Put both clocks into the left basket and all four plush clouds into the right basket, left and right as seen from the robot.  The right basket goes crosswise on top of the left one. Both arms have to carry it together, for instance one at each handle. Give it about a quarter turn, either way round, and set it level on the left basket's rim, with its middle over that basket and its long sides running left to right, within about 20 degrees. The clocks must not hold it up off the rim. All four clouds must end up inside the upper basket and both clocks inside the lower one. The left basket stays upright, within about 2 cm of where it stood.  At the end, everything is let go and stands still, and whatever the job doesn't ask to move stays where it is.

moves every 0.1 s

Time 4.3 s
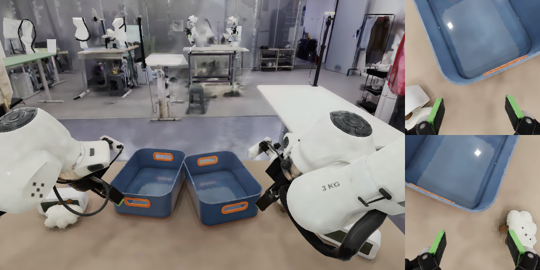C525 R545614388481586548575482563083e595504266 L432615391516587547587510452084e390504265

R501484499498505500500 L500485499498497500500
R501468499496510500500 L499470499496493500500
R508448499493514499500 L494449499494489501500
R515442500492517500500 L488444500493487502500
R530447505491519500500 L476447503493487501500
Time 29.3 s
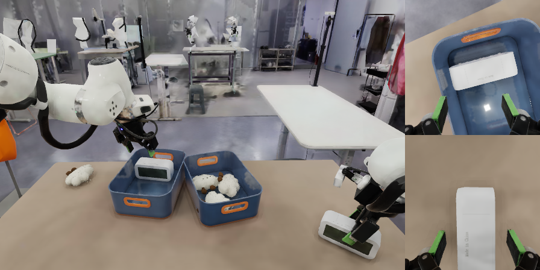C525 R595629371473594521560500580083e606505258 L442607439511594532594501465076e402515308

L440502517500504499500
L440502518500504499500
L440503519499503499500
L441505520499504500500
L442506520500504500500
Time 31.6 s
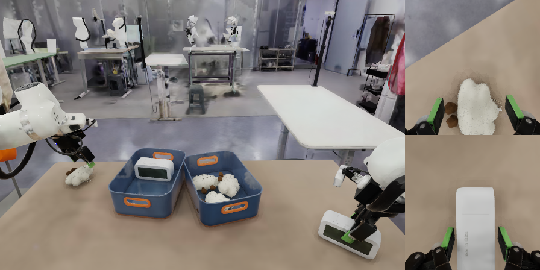C525 R595629371473594521560500580057e606505258 L385630453516594529588500453084e387525324

R499498499500500500460 L501530500
R500498500500500500460 L499520501
R501499499500500500460 L499506500
R501499500500500500460
R500499500500500500460
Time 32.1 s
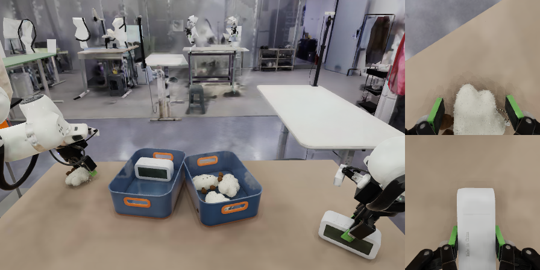C525 R595628371473594520560500580047e606505257 L385637453516594530588500453084e387527327

hold
R499485500 L500499499500500500460
R499471500 L501498499500500500460
R488451504 L501498499500500500460
R478443507 L500498500500500500460
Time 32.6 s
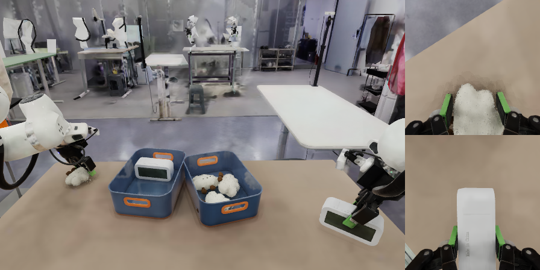C525 R592614372472594521560500580047e606507250 L386636453516594530588500453057e387527326

R460448514 L500499500500500500460
R452459517 L500500500500500500460
R442473520 L500500500500500500460
R439478522 L500500500500500500460
R438484524 L500500500500500500460
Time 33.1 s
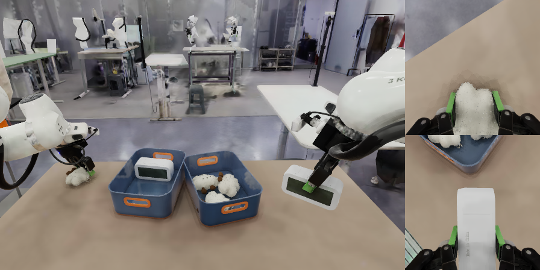C525 R564595381473594521560500580047e603506253 L386636453516594530588500453049e387527326

R437487524
R436492525
R436494524
R436496525
R436498525500501500490
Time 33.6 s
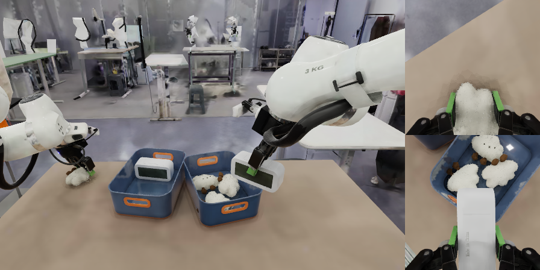C525 R531591392473594520560500580047e594504272 L386636453516594530588500453049e387527326

R435499525
R435500525
R435500525
R436500525
R435501524499501500490
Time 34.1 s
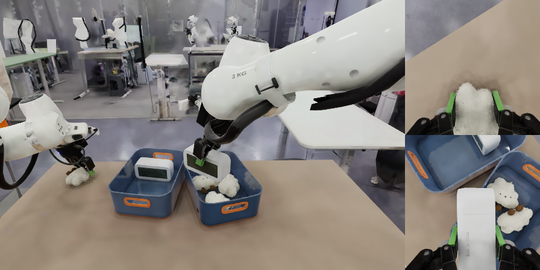C525 R497592404473594521561500579047e581508293 L386636453516594530588500453049e387527326

R435500524
R435500525
R435500524
R436508523
R438517523
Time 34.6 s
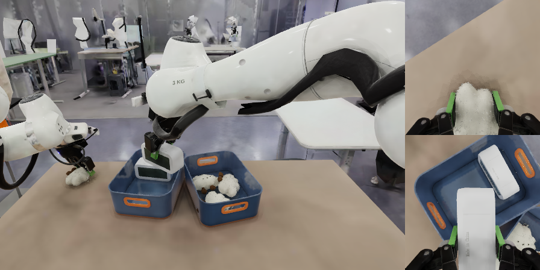C525 R464594415473594520561500579047e564523313 L386636453516594530588500453049e387527326

R457540518500501500490
R474556512
R491559504
R495551501
R499535499
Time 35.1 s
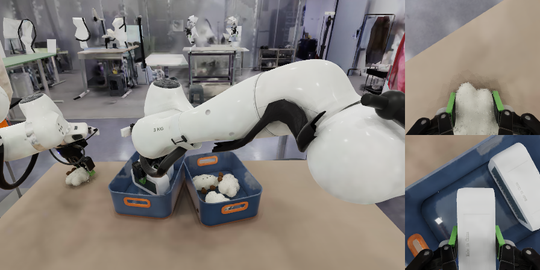C525 R455620419474594521562500579047e554536322 L386636453516594530588500453049e387527326

R499524500
R498510500
R498503499
R498500499
hold
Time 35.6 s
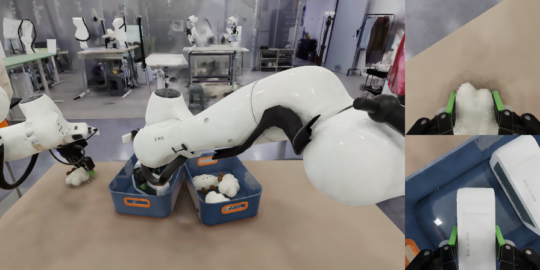C525 R455624419473594521562500579047e554538323 L386636453516594530588500453049e387527326

R499502499
R499502500
hold
hold
hold
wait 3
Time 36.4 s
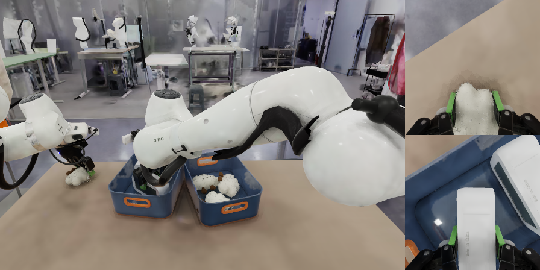C525 R454624419473594521562500579047e554538323 L386636453516594530588500453049e387527326

R499499499500500500537
R500498499500500500537
R500484500500500500537 L500486499
R501472500500500500529 L501472499
R519459494499510500520 L514453496499502500490
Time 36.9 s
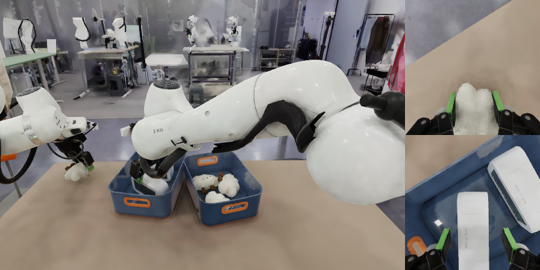C525 R455616419473594522564500577076e555535321 L387628453516594530588500452049e388524323

R536457490499520500512 L526446493499504500490
R551470486500527499500 L544453490500505500490
R553484484500530499500 L551465487500506500490
R553497485500530498500 L557479485499508501490
R553496486501530499500 L559483486500508501490
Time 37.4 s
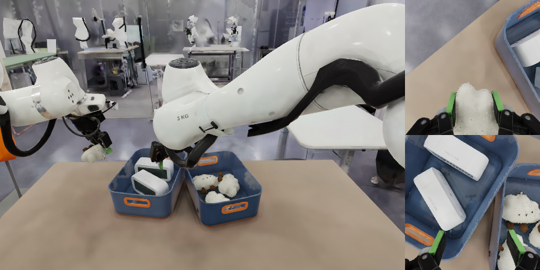C525 R480603414488594531594501534084e565518307 L412608447520594527581500441049e394517314

R554495486501531499500 L560487485500508501490
R554497484500531499500 L561492485500508501490
R554500485500530499500 L560495485500508500490
R554500486500530499500 L561496486500508500490
R554501485500531499500 L561498486500508500490
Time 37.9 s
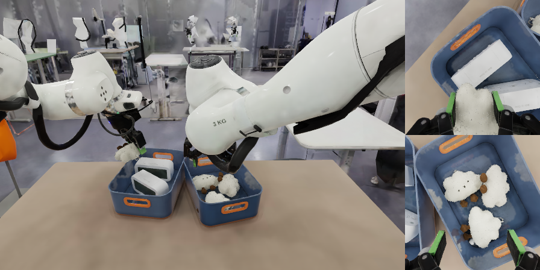C525 R508602407507594533597501476084e575510296 L446604439525594524570499429049e400516311

R553501485500530499500 L562499486500508501490
R552501485500530499500 L562501487500508501490
R553502485500530499500 L562500488500508501490
R554502485500530499500 L562500488500508500490
R553502485500530499500 L562500488500508500490
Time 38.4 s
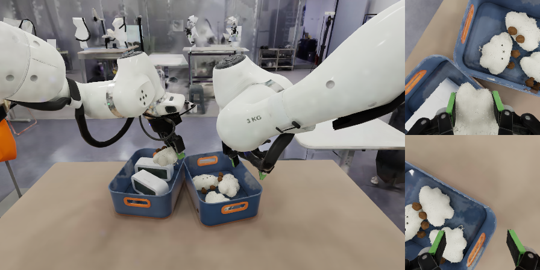C525 R536602401524594523568500426084e583507290 L480604431528594520558500418049e409519314

R553503485500530499500 L562500488500508501490
R552504485500530499500 L563500488500508501490
R543508488500525499500 L559511489500508501490
R534510490500519499500 L555523490500507500490
R516507494500509499500 L534538496500504500490
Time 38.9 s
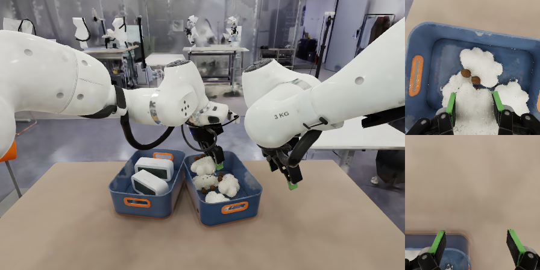C525 R558606395532594510529500404084e588505288 L511611424530594515545499411049e419528320

R505502497 L517543501
L501534503
L500522502
R502501499 L500507500
L499503501
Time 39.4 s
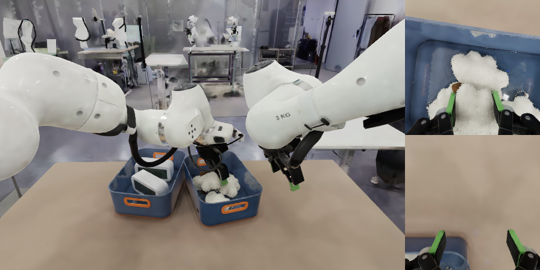C525 R559606395533594509528500404083e588505288 L514624424531594515545499411049e422532324

hold
hold
hold
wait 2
L500499501500500500519
L501498500500500500519
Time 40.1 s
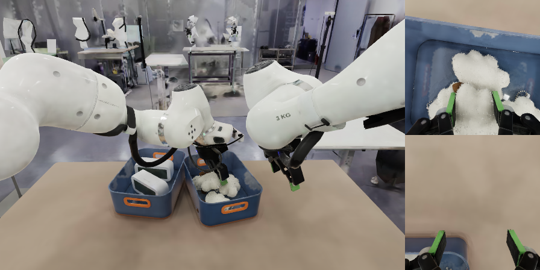C525 R559606395533594509528500404083e588505288 L513624424530594515545500411052e422532323

L501485500500500500519
L500474500500500500512
R488500498 L494456505500502500500
R476500497 L489449511500503499500
R456500496 L477460527501505495500
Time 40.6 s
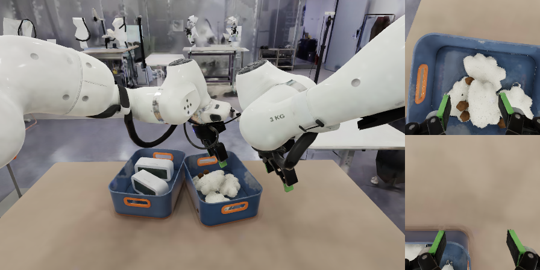C525 R552606394533594510529501404083e586506288 L510605429532593516542501409068e419530323

R447500496 L469477537502508493500
R451500496 L464497544502509491500
R463500496 L467501544502509491500
R484500499 L476507533501507493500
R495500500 L482511524500505495500
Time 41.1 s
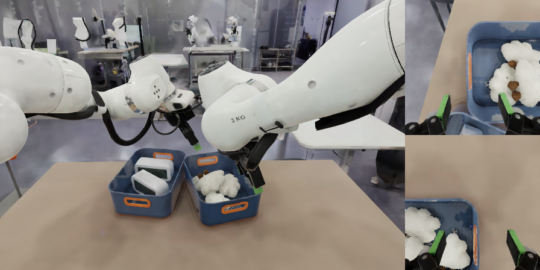C525 R534606392533594510528500404083e579508293 L492605449546588515530500405068e410535331

L496507510500503497500
L501500502
L503496498
L501498498
hold
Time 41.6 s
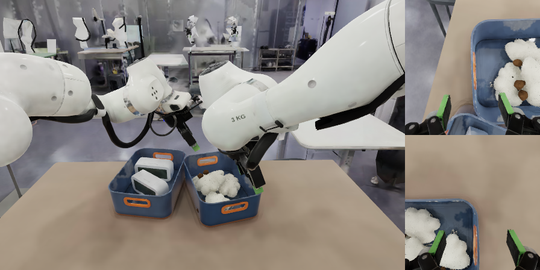C525 R534606392533594510528500404083e579508293 L492606451548587514529500404068e410538333

hold
hold
hold
R500510500500500500460 L502510499500501500469
R501521500500500500460 L503520499500501500469
R501531501500500500460 L504530500500500500472
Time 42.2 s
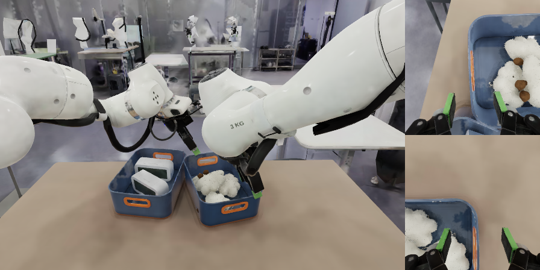C525 R534611392533594509528499404067e578509294 L493611450548587513528499404050e410539334

R501532501501500501465 L502532502501500500482
R500523501501500500475 L501524501501500500491
R500517501501500500484 L501517501
R500507501501500500493 L501506500
R500502501
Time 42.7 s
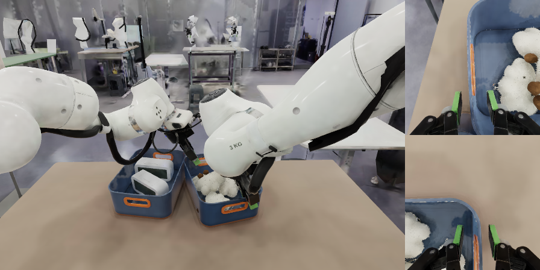C525 R534621392533594509528499404037e575510297 L493621450548587513528500404037e410541336

hold
hold
hold
hold
hold
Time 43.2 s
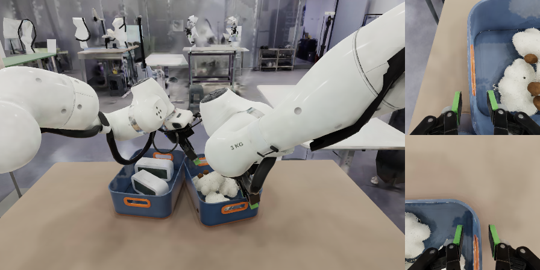C525 R534621392533594510528500404037e576510296 L493621450548587514528500404037e410541336

R500499500500500500464 L500499500500500500464
R500499500500500500464 L500499500500500500464
R500498500500500500467 L500498500500500500467
R500498500500500500476 L500498500500500500477
R500498500500500500485 L500498500500500500486
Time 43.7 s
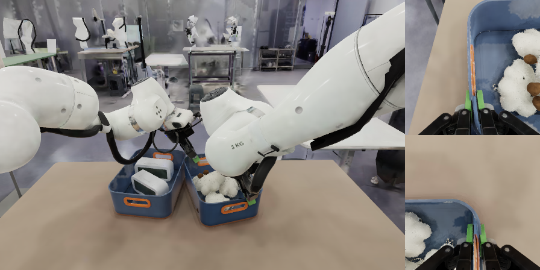C525 R534620392532594510528500404005e576510296 L493620450548587514528500404005e410541336

R500499500499500500494
hold
hold
hold
hold
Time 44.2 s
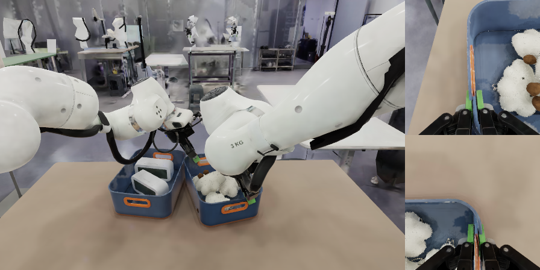C525 R534620392532594510528500404004e576510296 L493620450548587514528500404004e410541336

hold
hold
hold
R501489499 L499488501
R501477499 L499477501
R501460498 L499460500
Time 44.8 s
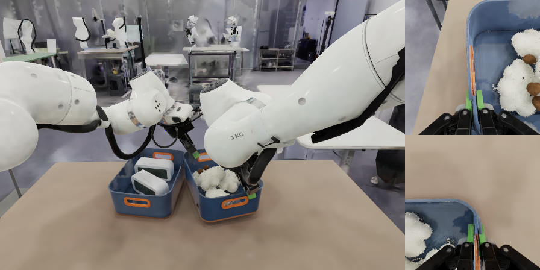C525 R534616393532594510528500404004e577509295 L493615450548587514528500404004e410540335

R501453497 L500454500
R501446498 L499446501
R500442499 L499443501
R494451507500492499497 L477452497499491500497
R489463516500484499497 L457464493499483500497
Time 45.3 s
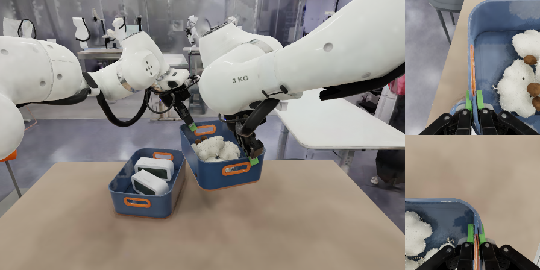C525 R532586395531594512537500407004e581507291 L488586449546587517535499406004e409532328

R482481525500478499497 L439480486501478500497
R481488529500476499497 L435488482501475500497
R479495533500475499497 L437495479501474500497
R477498534500476499497 L440498478501474500497
R473500536500476499497 L444500476500475500497
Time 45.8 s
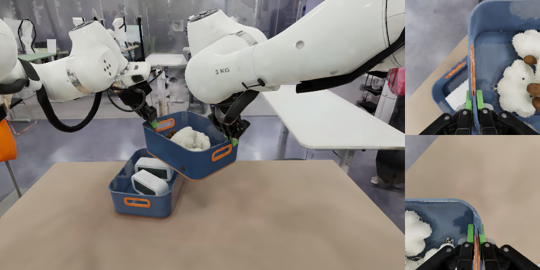C525 R519581410523594525574500433004e575511298 L455581440534587536573500432004e399512303

R470501538500475500497 L445501475500474500497
R466502540500475500497 L448502474501474500497
R464504541501475500497 L451504473501474500497
R459508541501476499497 L455509473500474500497
R458511541501476500497 L458512473500475500497
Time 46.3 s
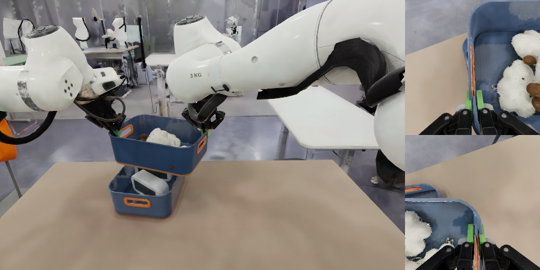C525 R499584430509594532597500475004e565521311 L429583427514587547596499473004e396505283

R464517534500480500497 L469517478500480500497
R470521528501485500497 L477521482501484501497
R485522516501492499497 L490524491500491500497
R494521509502497500497 L496523496500496500497
R500515503 L501516499
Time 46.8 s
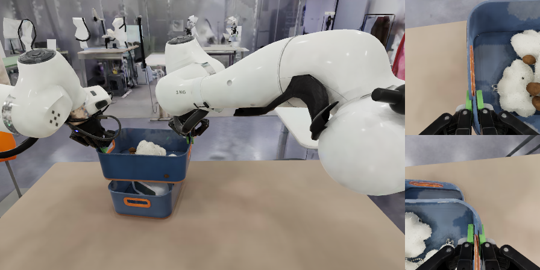C525 R489595438502595532600500493004e559531321 L420594421504587549600500492004e396505278

R501510504 L501511500
R501503503 L501504499
R500503502 L501503498
R500502502 L501503498
R500503502 L501503498
R500503502 L501503498
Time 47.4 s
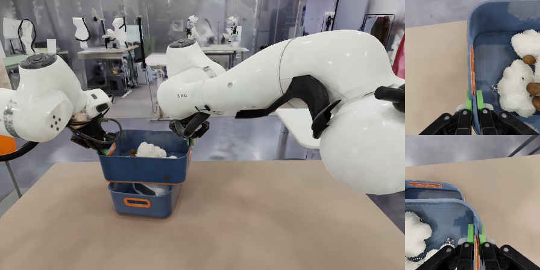C525 R489596438502594533600500494004e559531320 L420595421504587550600500492004e396505279

R500502502 L501503498
R500502502 L501502499
R500502502
R500502502
R500501502501501500537 L501500499500500500537
R500501502501501500537 L500499499500500500537
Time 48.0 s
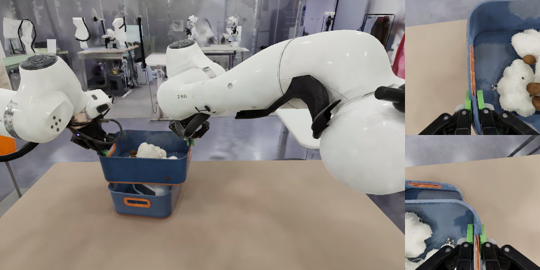C525 R489596438502594533600500493010e559531320 L420596421504587549600500492011e396505279

R500492502501500500535 L500490500500500500535
R499481502501500500525 L498481500500500500525
R502463499500500500517 L497462498500500500517
R503454498499500500508 L496451496500500499507
R514454494 L484454485
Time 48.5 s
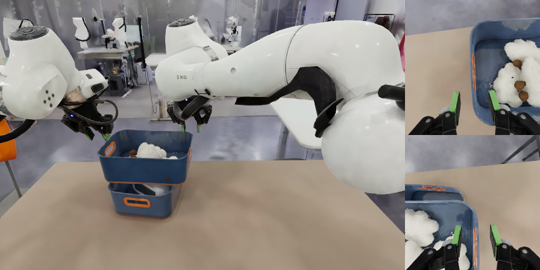C525 R490582438503594534600500493040e560530319 L419580419503587550600501492041e395504272

R525462491 L472466475
R529476490 L470480474
R525483489 L477485478
R511493494 L491494490
R502498499 L498499497
